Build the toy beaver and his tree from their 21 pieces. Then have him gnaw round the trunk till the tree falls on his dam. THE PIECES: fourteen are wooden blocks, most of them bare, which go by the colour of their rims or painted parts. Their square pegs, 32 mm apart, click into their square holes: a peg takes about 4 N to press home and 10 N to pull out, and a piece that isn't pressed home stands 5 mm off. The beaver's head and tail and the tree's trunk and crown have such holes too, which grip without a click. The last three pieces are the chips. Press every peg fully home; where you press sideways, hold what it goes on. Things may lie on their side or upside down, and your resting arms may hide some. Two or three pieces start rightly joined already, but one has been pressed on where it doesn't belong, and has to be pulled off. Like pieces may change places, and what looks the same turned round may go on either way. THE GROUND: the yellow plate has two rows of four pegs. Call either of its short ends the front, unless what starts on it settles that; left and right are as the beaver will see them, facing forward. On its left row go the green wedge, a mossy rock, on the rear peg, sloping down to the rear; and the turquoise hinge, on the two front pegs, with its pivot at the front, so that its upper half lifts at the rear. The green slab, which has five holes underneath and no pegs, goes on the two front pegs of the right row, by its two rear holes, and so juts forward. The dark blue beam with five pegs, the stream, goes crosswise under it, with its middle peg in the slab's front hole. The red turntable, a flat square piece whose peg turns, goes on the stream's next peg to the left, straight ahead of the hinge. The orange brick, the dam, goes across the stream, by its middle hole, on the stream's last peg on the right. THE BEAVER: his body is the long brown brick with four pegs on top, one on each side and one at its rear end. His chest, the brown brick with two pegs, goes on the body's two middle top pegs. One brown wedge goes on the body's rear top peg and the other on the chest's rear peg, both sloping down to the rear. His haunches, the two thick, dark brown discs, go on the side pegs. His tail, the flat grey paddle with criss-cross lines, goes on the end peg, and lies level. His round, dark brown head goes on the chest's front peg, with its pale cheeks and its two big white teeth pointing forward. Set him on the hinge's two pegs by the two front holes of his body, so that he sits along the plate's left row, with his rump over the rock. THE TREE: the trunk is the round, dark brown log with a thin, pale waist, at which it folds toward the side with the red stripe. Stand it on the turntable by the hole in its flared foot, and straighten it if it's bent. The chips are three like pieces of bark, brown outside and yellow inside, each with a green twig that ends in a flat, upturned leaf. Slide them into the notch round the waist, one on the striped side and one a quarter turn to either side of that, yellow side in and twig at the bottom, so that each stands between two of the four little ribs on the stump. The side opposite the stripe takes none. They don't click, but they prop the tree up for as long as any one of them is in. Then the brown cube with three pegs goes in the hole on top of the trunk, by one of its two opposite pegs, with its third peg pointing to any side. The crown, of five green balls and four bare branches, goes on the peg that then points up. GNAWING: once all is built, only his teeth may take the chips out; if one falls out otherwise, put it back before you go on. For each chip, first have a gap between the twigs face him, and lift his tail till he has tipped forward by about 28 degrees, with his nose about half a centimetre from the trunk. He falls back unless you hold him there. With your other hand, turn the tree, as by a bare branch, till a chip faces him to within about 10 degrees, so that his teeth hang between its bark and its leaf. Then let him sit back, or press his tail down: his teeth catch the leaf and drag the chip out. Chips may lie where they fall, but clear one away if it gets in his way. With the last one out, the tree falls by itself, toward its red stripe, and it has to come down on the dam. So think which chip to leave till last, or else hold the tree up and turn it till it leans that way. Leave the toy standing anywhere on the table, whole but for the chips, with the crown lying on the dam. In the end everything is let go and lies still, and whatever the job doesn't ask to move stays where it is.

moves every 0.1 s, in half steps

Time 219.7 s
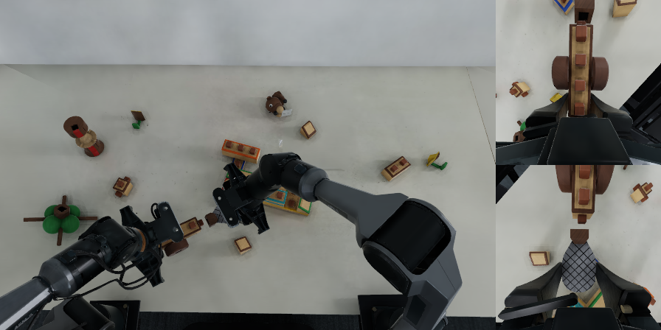C565 R490699312457590494452483586055 L449694288502598518548515414031

R495492501
R495492501
R497494501
hold
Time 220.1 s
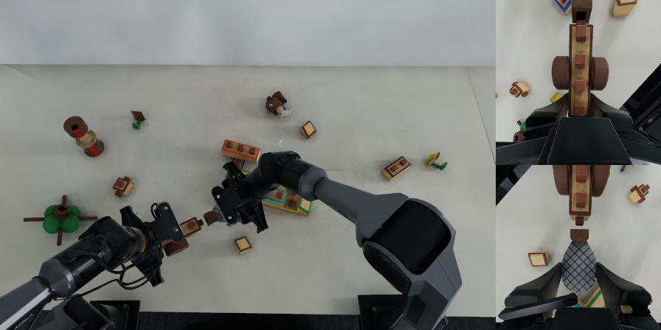C565 R489698312456590493452483586055 L449694288502598518548515414031

hold
hold
hold
hold
R497502498498500499490
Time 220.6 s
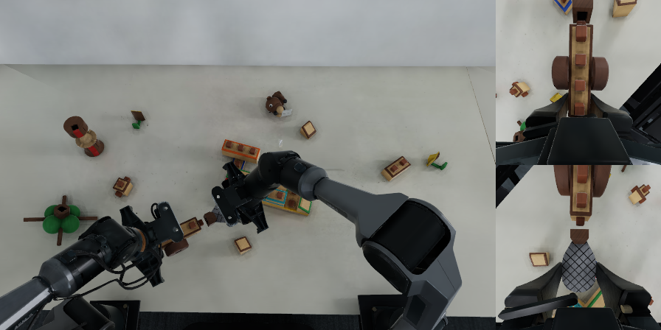C565 R489698312457590493452483586055 L449694288502598518548515414031

R494502494495502497490
R494502494
R494500494
R496500495
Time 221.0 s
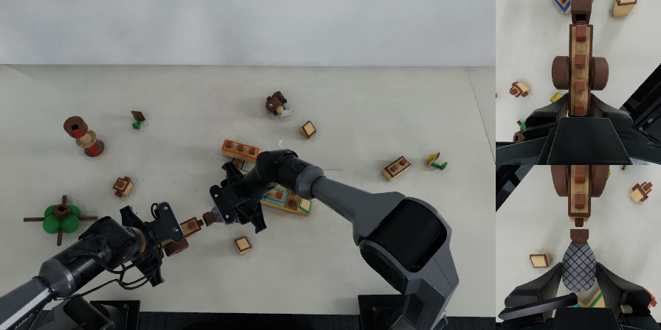C565 R489698311458590492453486587055 L449694288502598518548515414031

hold
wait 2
R497500498
R493500496
R493500496
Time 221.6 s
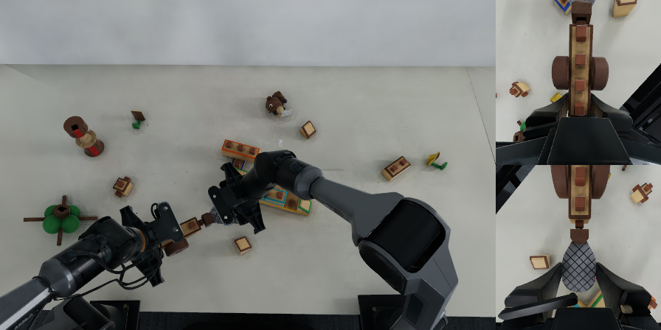C565 R488698311458590491453486587055 L449694288502598518548515414031

R495500497
R497498498
R497498498
R495498497
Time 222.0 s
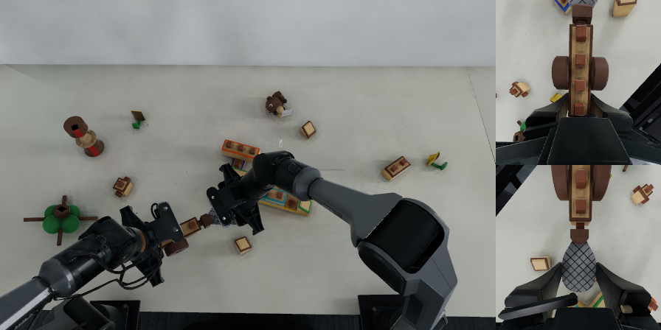C565 R487698310458590491453486587055 L449694288502598518548515414031

R492498498
R492496498500498500490
R491494495
R493496496
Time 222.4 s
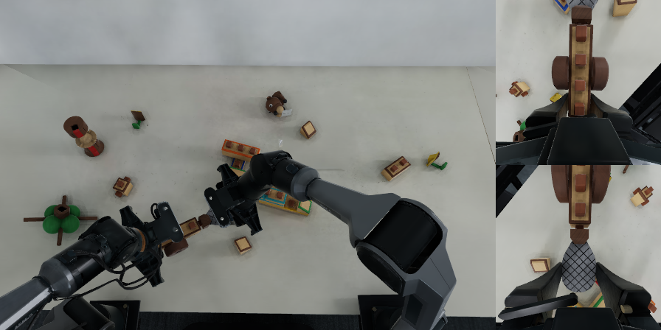C565 R486698310458590491452486587055 L449694288502598517548515414031

R495498497
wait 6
R492494493500500504490 L509494508504500498490
R487490490 L518490517508502493490
R484490488 L519488520509500492490
R478488485499500506490 L522486522509500492490
R478488485499500506490 L522486522509500492490
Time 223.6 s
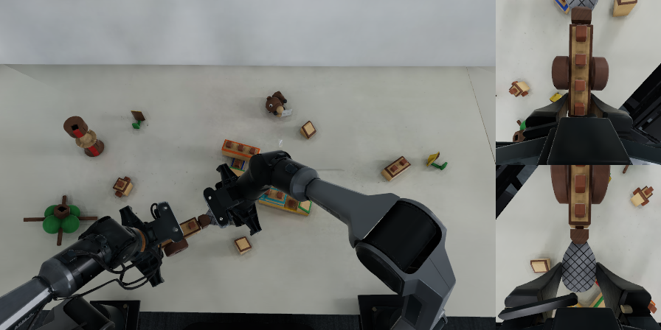C565 R486698310458590491452487587055 L449694288502598517548514414031

R479488484498502508490 L522486522509500492490
R480490486498500508490 L522486522509500492490
R480490491497498510490 L522486522509502492490
R479490488499494506490 L520486521509502492490
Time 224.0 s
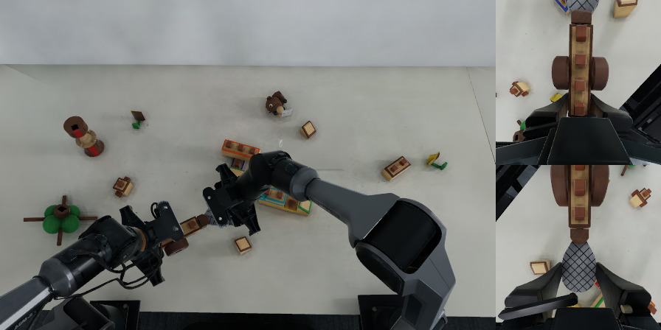C565 R485698310457590491453486587055 L449693288502598518549515414031

R481488489501492503490 L520488521509502492490
R484488488502496501490 L518490517508502493490
R485488487503500499490 L518490517508502493490
R484492484499502502490 L514490515508502493490
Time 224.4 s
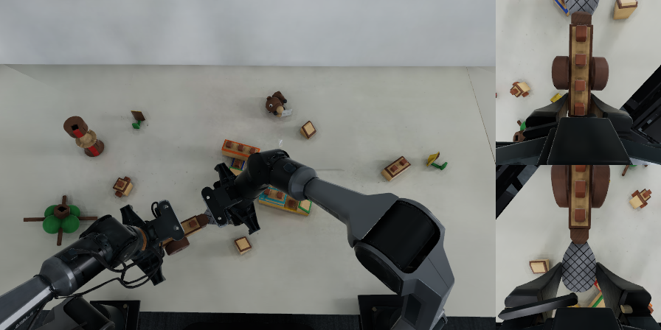C565 R485697310458590491451486586055 L450693289502598518549515414031

R485492487497502505490 L514490515508502493490
R483492486499502506490 L514490512507502495490
R483492486499500506490 L513490514507502495490
R492498491498502503490 L502498504504502498490
R501504494499502502490 L492504493499502502490
R500504496 L491504492498500503490
R502504497 L491506492
R501504494 L491504492
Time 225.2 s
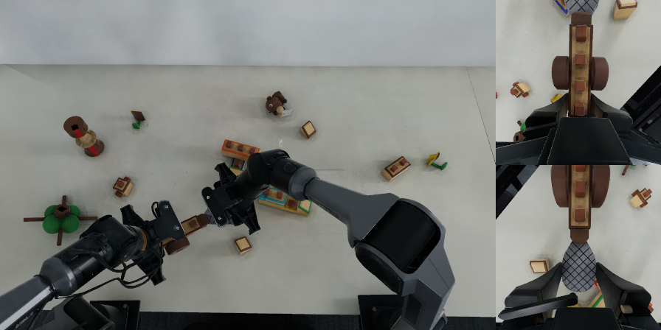C565 R485697310458590491452486586055 L450693289502598518549515414031

R501504494 L491504492
R501504494 L491506492
R501504494 L491506492
R500504496 L491504492
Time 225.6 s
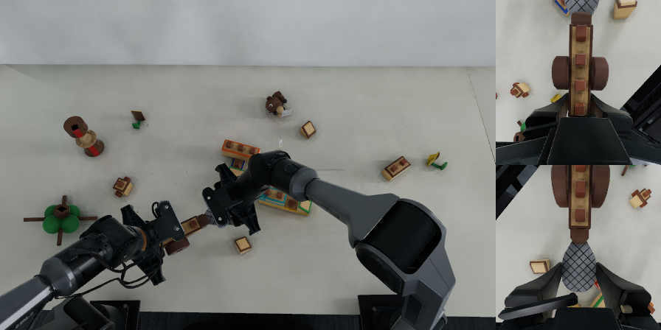C565 R485698310458590491452486587055 L450694288502598518548515414031

L492504493
L492504493
L494502494
L494502494
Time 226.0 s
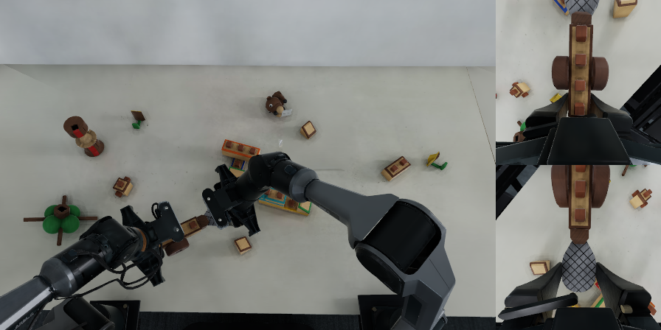C565 R485698309457590491452486587055 L449694288502598518548515414031

L495502497
L495502497
L495502497
L495502497
L497502498
L498502496
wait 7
R502500501501500498515
R502500501501500498515
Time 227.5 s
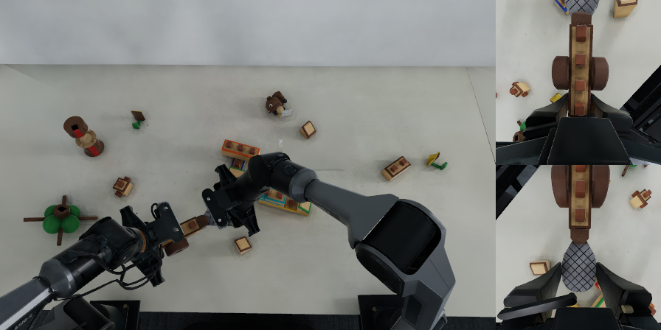C565 R485698309457590491453486587062 L449694288502598518549515414031

R508484502500500500512
R516468505
R536440502501502498500 L497502498496506502490
R558418503500508496500 L497502498497506501490
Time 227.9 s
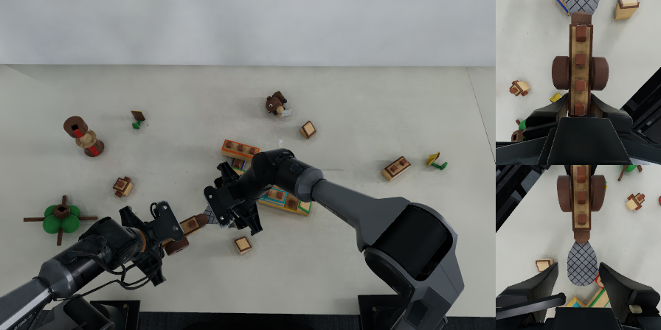C565 R486694309457590491453486587069 L449694288502598519551515415031

R593408491502530492500 L499500497499506502490
R621408478503550490500
R639426462504566493500 L514492508498504499490
R647440458506574497500 L527484520498510499490
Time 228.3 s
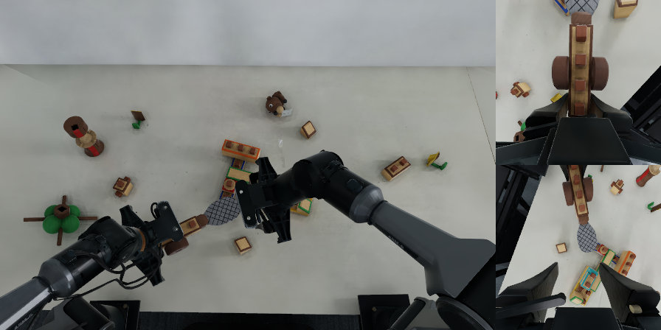C565 R506676304459591505479485597069 L450693289502598518548515414031

R646464455507578504500 L556470544497520498490
R641478456511582509500 L578460561495526497490
R626496462513578514500 L607454578494536494490
R616506467512574519500 L626452586493542492490
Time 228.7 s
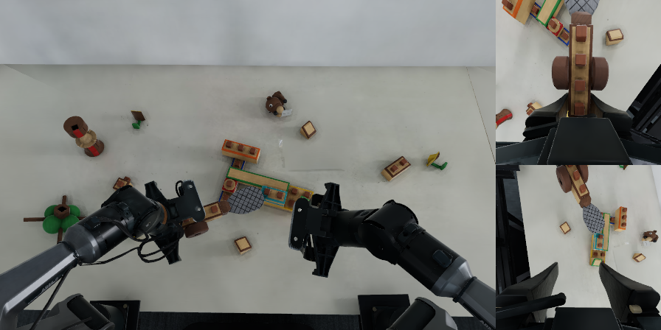C565 R530673293462589525523482596069 L463687300507599516535512407031

R592514477512560519500 L640458590493550489490
R574516483512550519500 L645466586491554488490
R551512492510536515500 L649480579489558487490
R535508499509526512500 L650492572490560485490
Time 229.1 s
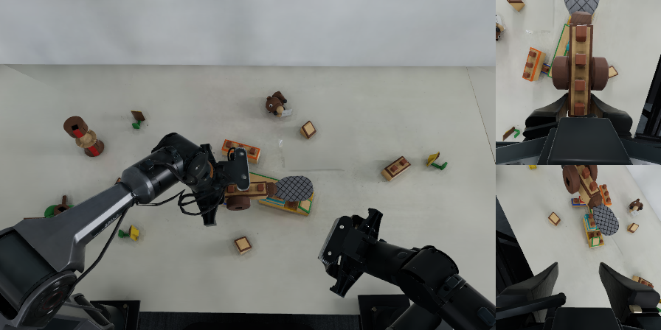C565 R541677289463585538548482586069 L484682314516598509511507401031

R517500507508516507500 L647512557491560483490
R506496510507508504500 L643526545491560483490
R500492512506504501500 L611546520491546488490
R498494511506500501500 L579562499491532492490
